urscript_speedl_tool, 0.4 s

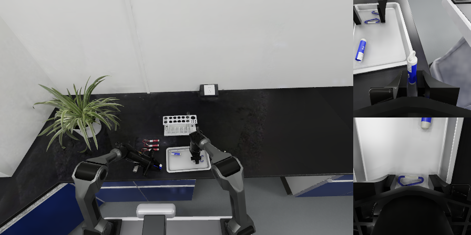R 80 905 440, 0 100 3, -8 -3 100, 56. L -129 876 351, 74 65 -16, -17 -5 -98, 12. Camera 921, -2 77 63, 100 3 0

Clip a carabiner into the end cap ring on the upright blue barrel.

speedl(in_tool([0.005, 0.024, -0.070, -0.15, 0.05, 0.02]), a=5) # right
rq_move(120) # right
speedl(in_tool([0.000, 0.000, 0.000, 0.00, 0.00, 0.00]), a=5) # left
rq_move(255) # left
